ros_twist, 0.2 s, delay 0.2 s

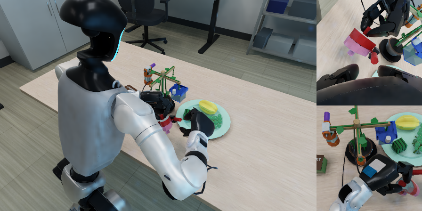R 223 -154 131, 6 82 -57, 85 26 46, 30, tips -34 65 133, -35 102 126, -59 42 53. L 196 -66 125, -31 -71 -63, 62 -65 43, 13, tips 23 74 117, 24 96 119, 54 44 49. Camera -220 -413 694, 55 48 -68, 66 -75 0

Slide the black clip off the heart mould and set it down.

right_twist: {linear: {x: -0.013, y: 0.007, z: 0.025}, angular: {x: -0.08, y: -0.13, z: -0.05}}
right_gripper: {position: 0.036}
right_thumb: {thumb_x: 0.000, thumb_y: 0.000, thumb_z: 0.000}
right_index: {index_x: 0.000, index_y: 0.000, index_z: 0.000}
right_middle: {middle_x: 0.000, middle_y: 0.000, middle_z: 0.000}
left_twist: {linear: {x: 0.001, y: 0.001, z: 0.002}, angular: {x: 0.00, y: 0.00, z: 0.00}}
left_gripper: {position: 0.000}
left_thumb: {thumb_x: 0.000, thumb_y: 0.000, thumb_z: 0.000}
left_index: {index_x: 0.000, index_y: 0.000, index_z: 0.000}
left_middle: {middle_x: 0.000, middle_y: 0.000, middle_z: 0.000}
